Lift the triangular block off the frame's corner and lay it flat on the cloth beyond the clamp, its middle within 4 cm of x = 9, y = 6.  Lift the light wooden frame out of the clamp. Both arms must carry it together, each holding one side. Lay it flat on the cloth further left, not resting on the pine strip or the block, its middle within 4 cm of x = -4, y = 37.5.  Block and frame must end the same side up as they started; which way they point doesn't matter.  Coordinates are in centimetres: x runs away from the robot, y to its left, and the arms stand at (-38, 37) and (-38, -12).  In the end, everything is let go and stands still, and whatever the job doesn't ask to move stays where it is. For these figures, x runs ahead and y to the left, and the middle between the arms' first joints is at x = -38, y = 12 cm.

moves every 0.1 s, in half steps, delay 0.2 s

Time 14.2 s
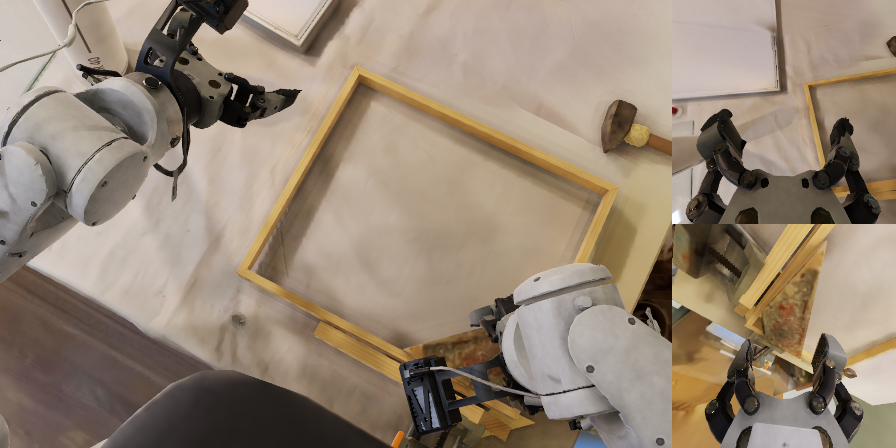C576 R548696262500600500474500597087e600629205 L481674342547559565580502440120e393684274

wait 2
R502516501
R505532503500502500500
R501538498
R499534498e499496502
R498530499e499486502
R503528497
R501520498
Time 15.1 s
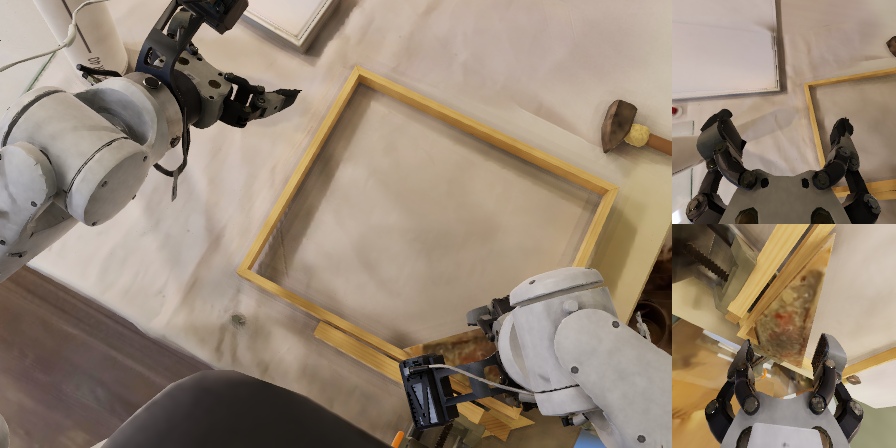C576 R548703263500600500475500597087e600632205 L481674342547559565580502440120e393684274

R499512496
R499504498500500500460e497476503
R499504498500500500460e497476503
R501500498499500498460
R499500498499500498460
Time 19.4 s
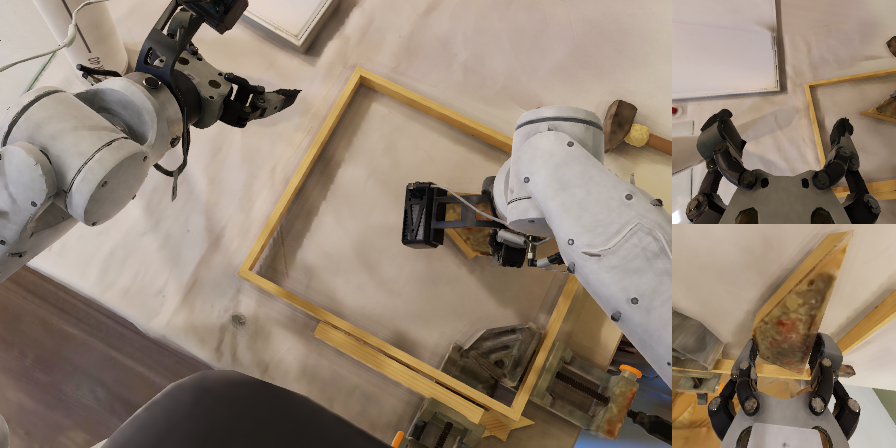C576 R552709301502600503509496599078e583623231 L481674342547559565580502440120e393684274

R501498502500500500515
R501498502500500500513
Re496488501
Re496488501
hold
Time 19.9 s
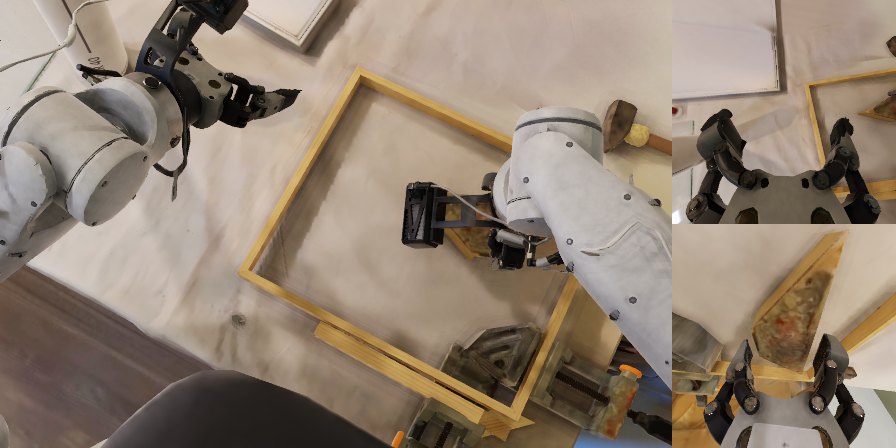C576 R552710301502600503510496599091e583624231 L481674342547559565580502440120e393684274

hold
R498478501 L498506486488500509494
R498458501 L497514472474500519494
R502442499502520499500 L497510468469500523489e439350602
R503440497502538499500 L487510475472498528492
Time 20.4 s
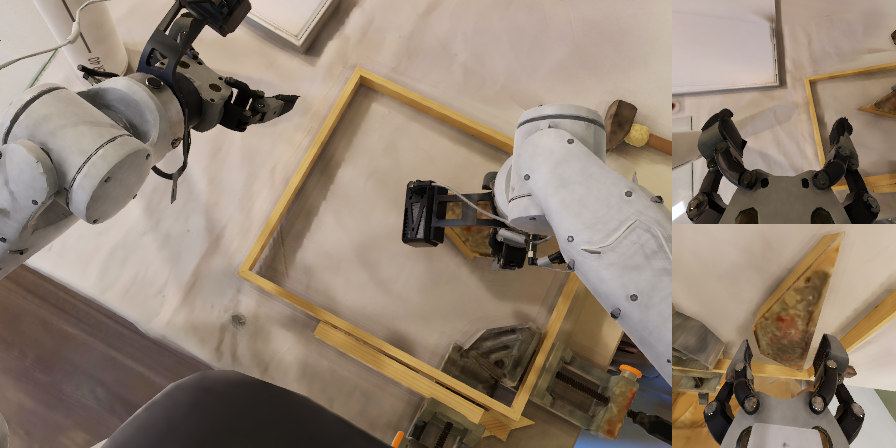C576 R552707301502600503510497599091e582621231 L481676339545566560580500440117e393680277

R514456490501550498495 L487510476472498528488
R521476486499558498495 L490510472468500527492e504362559
R525492479498562499489 L489510474471498529488e515372548
R525496479498562499492 L490506480472498528492
R525500477498560499489 L493508475470498527488
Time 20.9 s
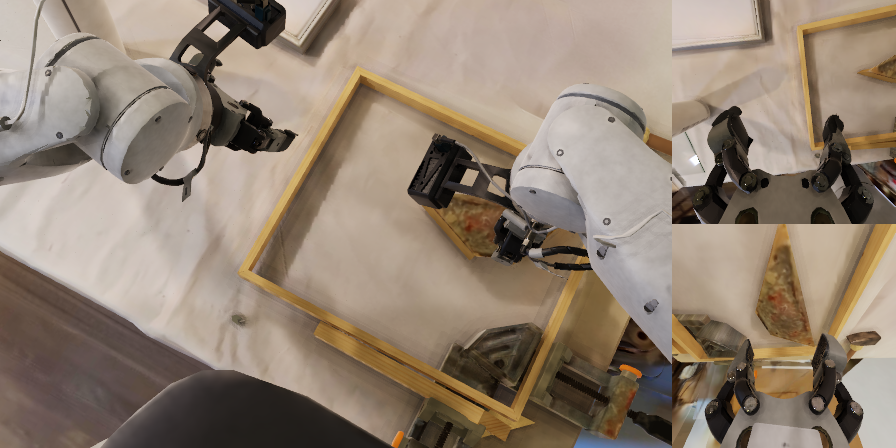C576 R554697299503600503550496586086e582613228 L480681328527590534579499439101e387646297

R527502476500562500493e506480484 L497510474469498525492
R529502476500562500489e505480482 L497512474470498527488
R531500477499560498492 L497514472468500527492
R527500476498562499488 L499520465485496514485
R526502474498562501492 L502528460502490499488
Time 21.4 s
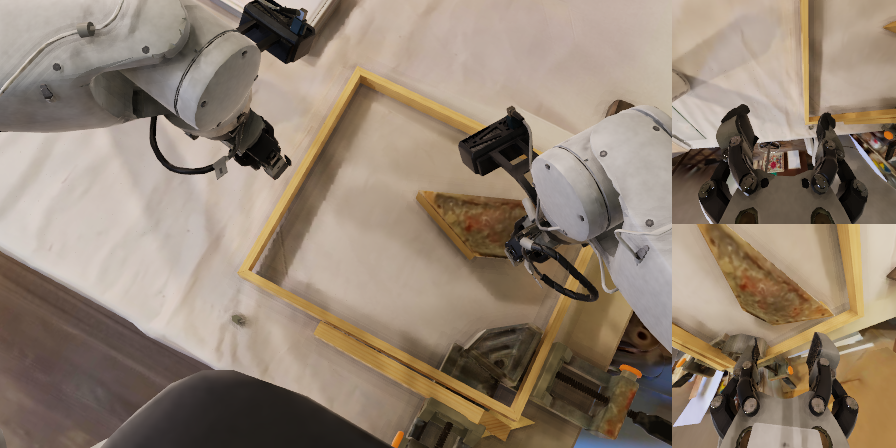C576 R560697293504600500589496545069e584610225 L478686318505600505580499440084e396624304

R526502474498562501489 L501536444507490494482e484500494
R526502474498562501493 L503538441507490494488e494444487
R527502476500560500489 L501538444507492494483
R527502478500560500492 L496536454511490495488
R521502480498554501491 L493534458512490497485
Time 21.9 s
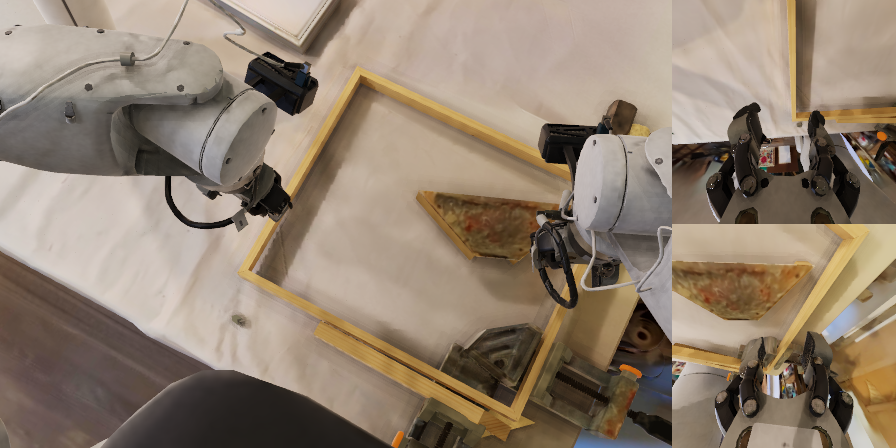C576 R567698287503600496599496488053e587610220 L480694306506600504585497447059e399616304

R518502483500546500494 L495532460510492497490e531452492
R508502490501522502500e504494491 L498518478504496499494
R499500496e497490497 L496506493
hold
hold
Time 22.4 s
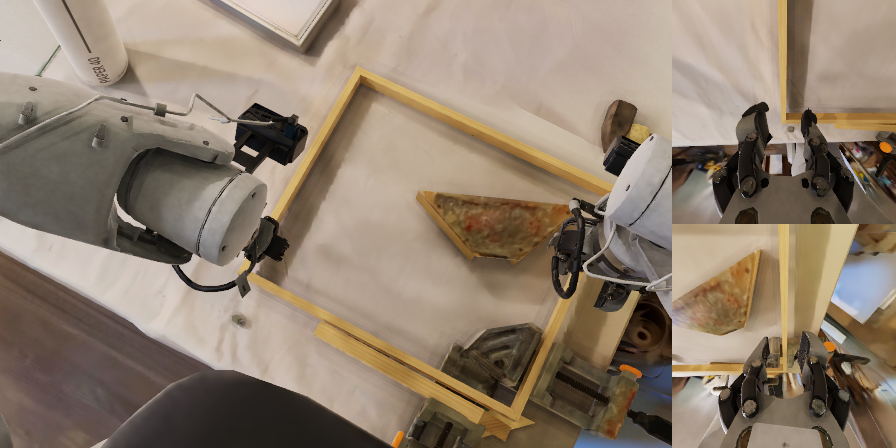C576 R571698284501600495588497453042e590611216 L480700297509599510588497453042e404602301

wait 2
R499518498 L499516498502502499500
R499536498502502499500 L499534498
R498544494 L496542493
R498540494 L496540495e530492504
R498534499 L498536499e534482503
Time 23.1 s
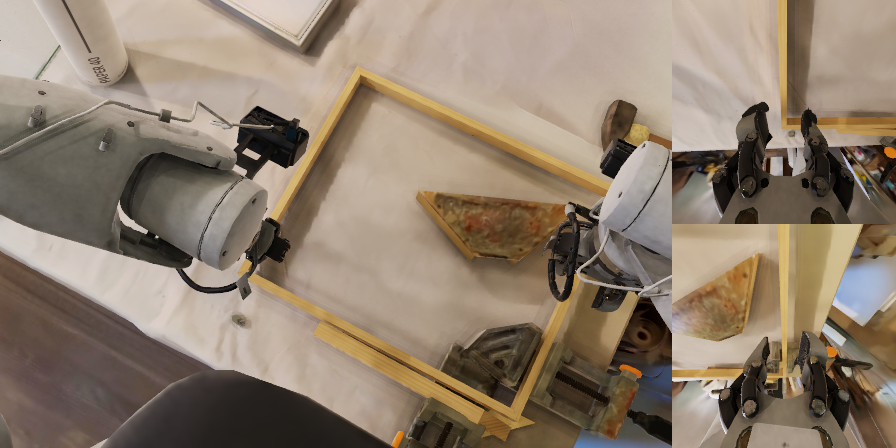C576 R571702284502600496588496453042e590612217 L480704298510599511588497452042e405603302

R498532499e495506512 L495532504
R500522500e492498510 L496520501
R504510499 L498512499e524482498
R502502501499500498460 L500506500500500500460e521478494
R501500502499500498460 L497500505502500501460
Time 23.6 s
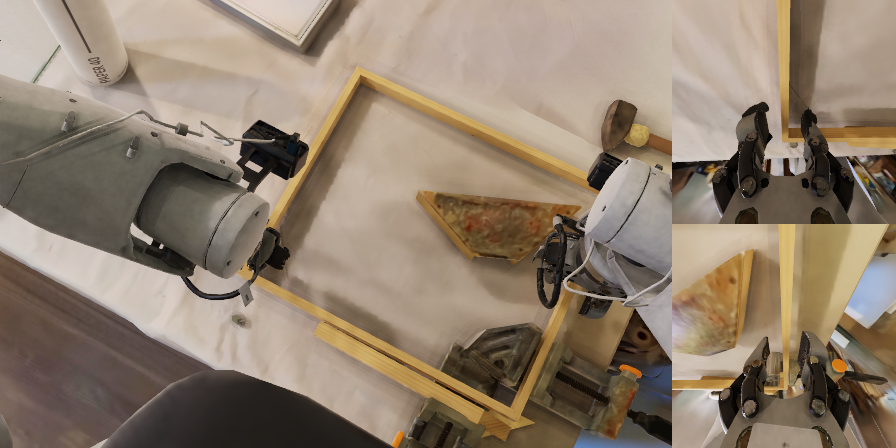C576 R571710283501600495588497453042e590614218 L480711297510599510588496452042e410602303

R502500501500500500471 L501500502502500501471
R502500499500500500491 L502500499500500500490
R500498500500500500491 L504498499500500500491
R500498500500500500491 L504498499499500498491
R502498501
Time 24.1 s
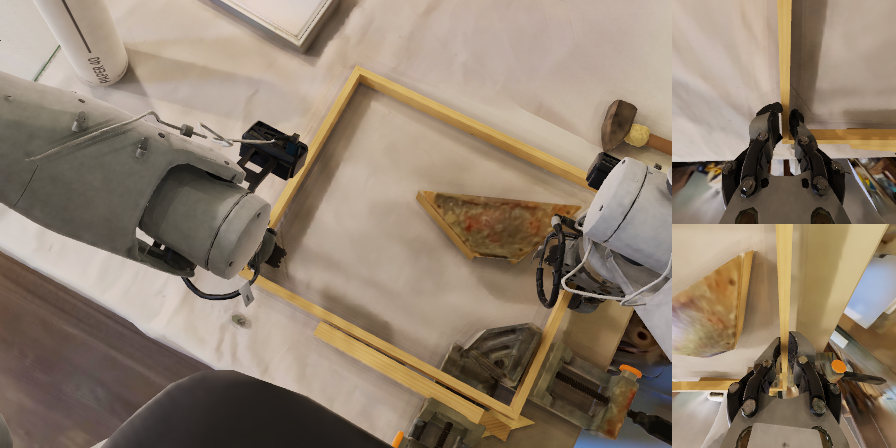C576 R571710283502600495588496453009e590614219 L480712297509599511588498452009e413599302

R501500502
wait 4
R500484500 L501484498
R500468500 L501470498
R501448502 L502450499e498450471
R501436502 L502438499e498438461
R501436504 L501436504
R499442502 L501444502
R472460505502502501491 L474462509502502501491
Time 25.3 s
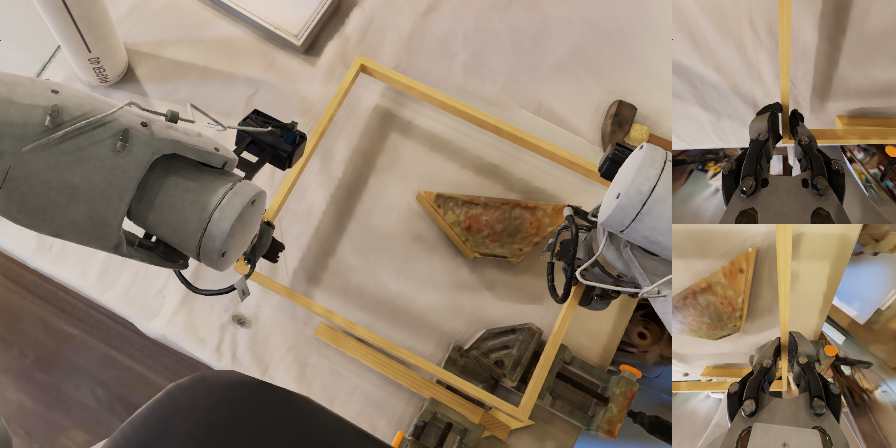C576 R571700283502600494588496453009e589609217 L480702297509599510588497452009e410591297

R447476510 L449476518e457466458
R414492513502504501491e472484528 L419494522501504502491e434476449
R395502516504506501491e467490538 L398502530502506501491
R388506516 L391506528
R388508516502502501491 L393506525500502500491
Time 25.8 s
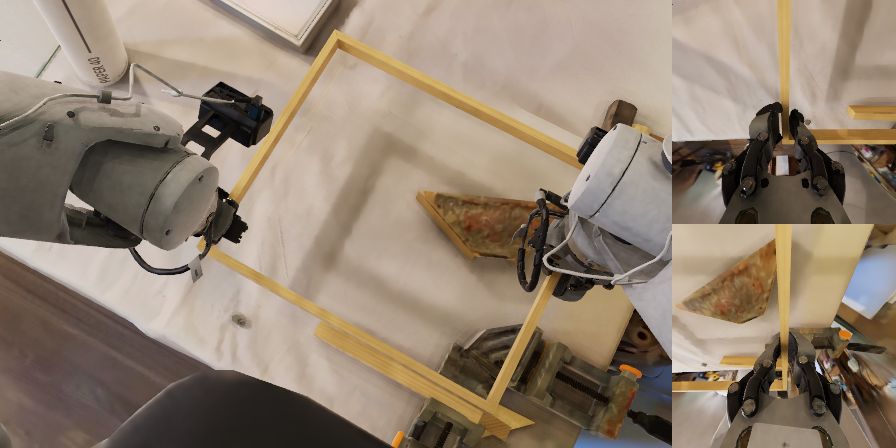C576 R559694285501600496586497450010e584604219 L468695302509599513586499449010e399585287

R388510516502504501491 L393506527501504502491
R392506515502504499491e409452546 L395506526500504500491
R393504517504504499491 L396504528500504500491e450498429
R392504521504504499491 L396504530502502499491e468490434
R398506520504504499491e412484534 L402506527500502500491
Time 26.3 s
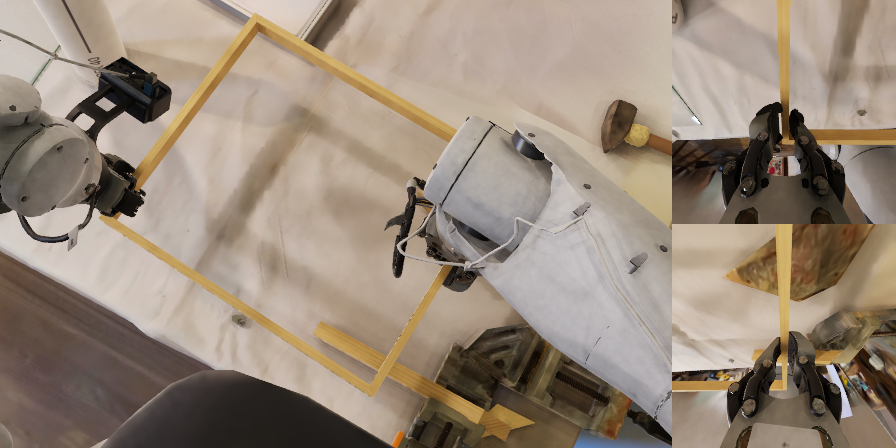C576 R531696288500600497584499445010e569599231 L441697310509599514583501444010e381585272

R402504520e413486530 L406504528
R428502518504502501491 L429504519500500500491
R446500515 L446502515
R472498510e466490503 L473502507
R488498508e477488498 L488502503
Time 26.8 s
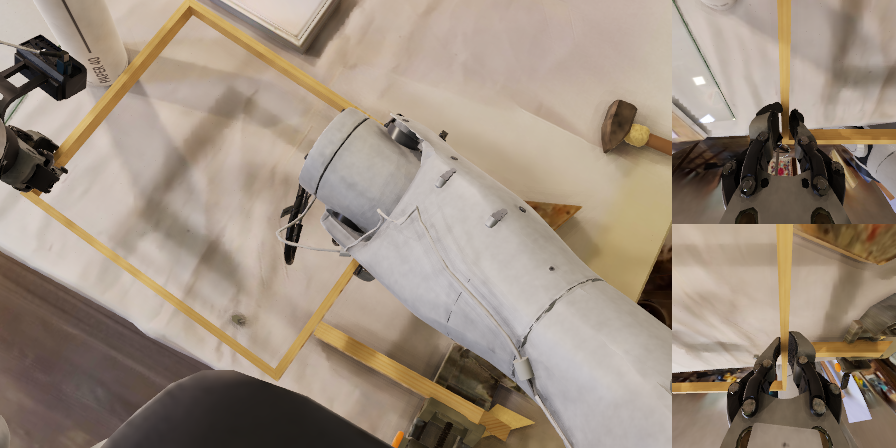C576 R509698292500600499582499442010e551596238 L420698317509599514581501441010e377582262

R497496505
R497498503
R499498502
R499498502
R499496502
R499496502
R499516502 L500518500
R499534502 L500536500
R496552499e475512513 L499554496
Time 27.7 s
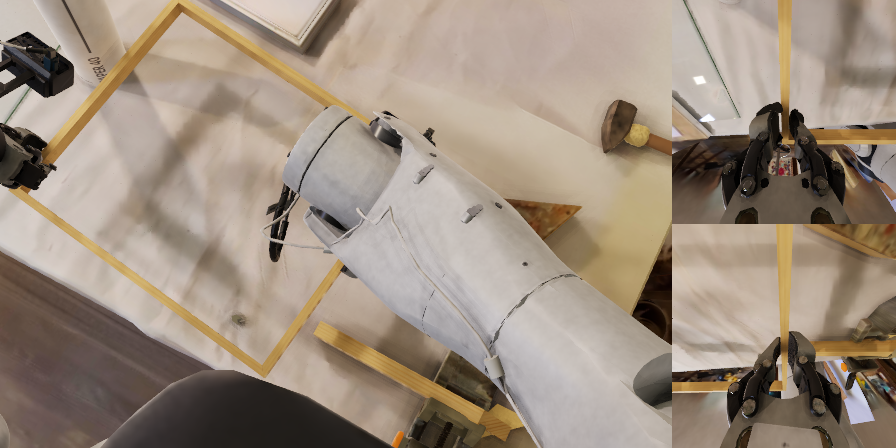C576 R506699293500600500582500442010e547596239 L418698318509598515581501442009e377583262

R496558501e471514514 L499560496
R500546500 L501548496
R500532500 L501534498
R499524502 L500524500
R499520502 L500522500
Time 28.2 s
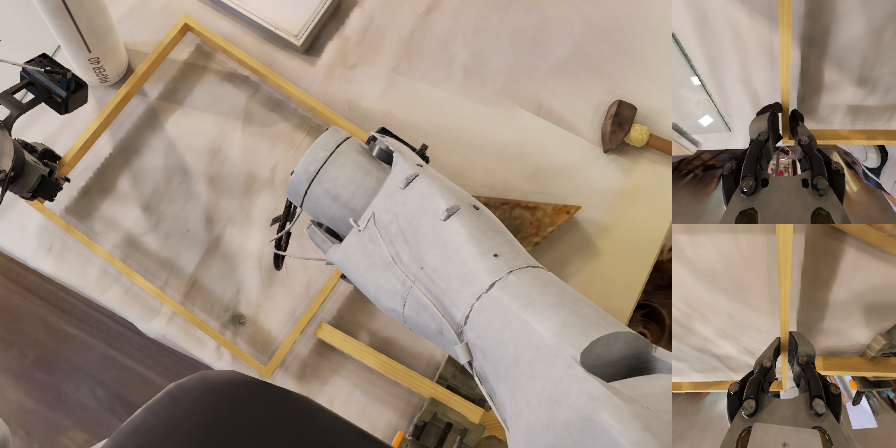C576 R506710292500600499582500442010e543599242 L417710318509599514581501442009e375589269

R499512502 L500512500
R499504502e492498500 Le505496505
R499500504e491496498
R499498502
hold
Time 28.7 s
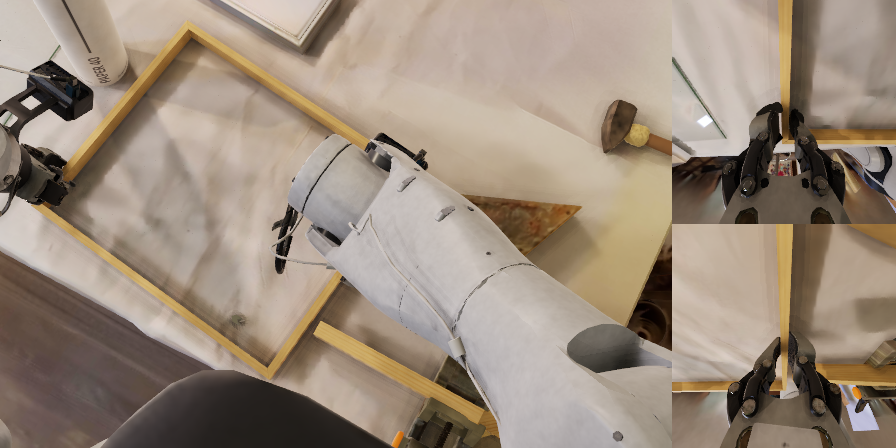C576 R506714292500600499582500442010e543601243 L417713317509599514581501442009e375591271

hold
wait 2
R499498502502502499527 L500500500502502499527
R499498502500500500527 L500500500502502499527
R500496500500500500521 L498496499500500500522
R502494499500500500505 L496492501501500502506
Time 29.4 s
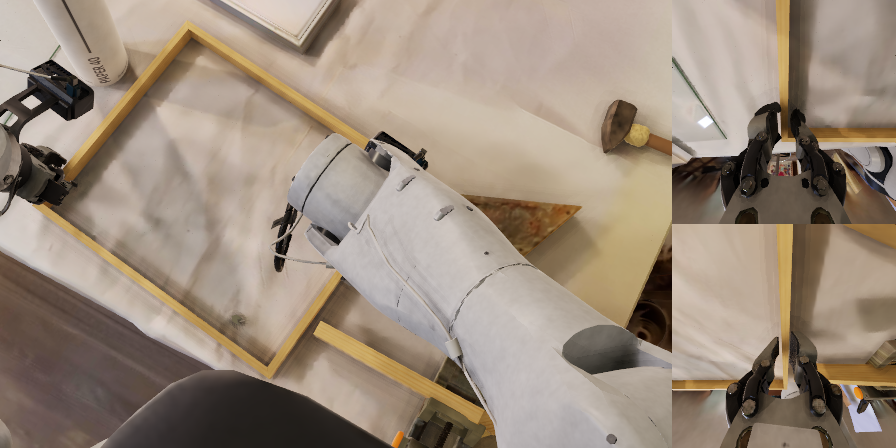C576 R506713293500600500581500442023e542600243 L418713317510598515581501441022e375590271

R503464497 L496462501
R503434497 L496434501
R502418501 L494418508
R502420501 L493418506
R504452499e488468478 L496452507
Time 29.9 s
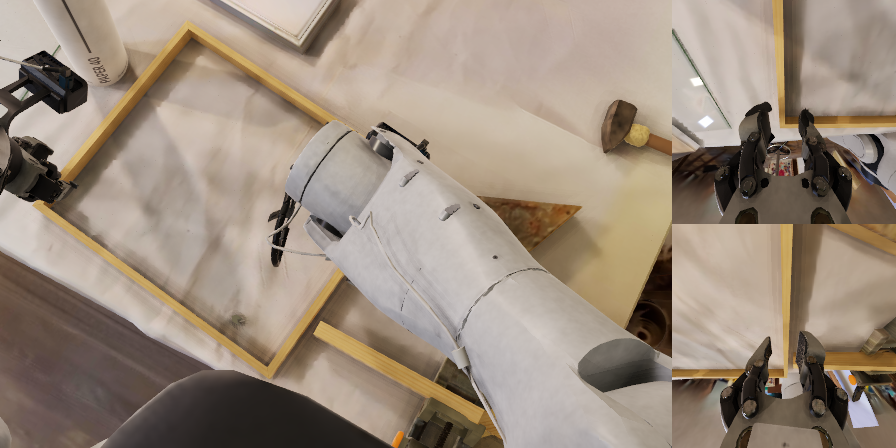C576 R505704293499600500581500442036e542596240 L418704317510599514581500441035e377585266

R504484501e489484489 L496484507e510486491
R507502496 L496498501e508492500
R505502496 L494500502
R505502496
R505502496
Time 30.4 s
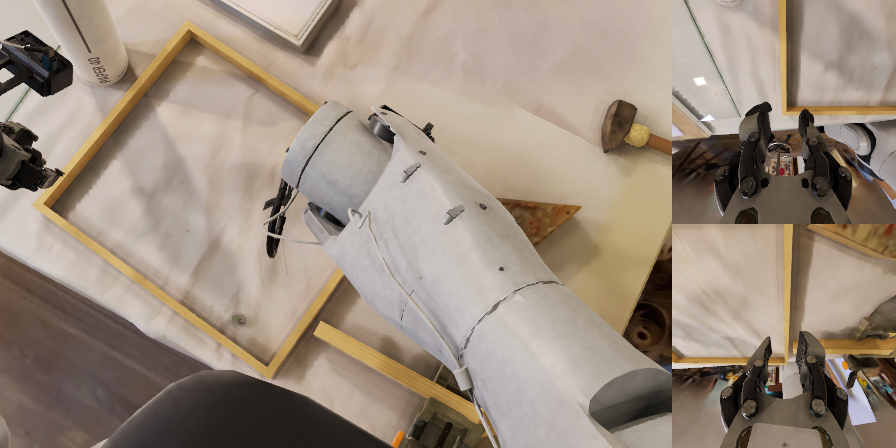C576 R505696293499600500582501442036e541591237 L418696317509598515581501441035e380579260

R505502496
R505502496
R505502496
R505502496
R504502499
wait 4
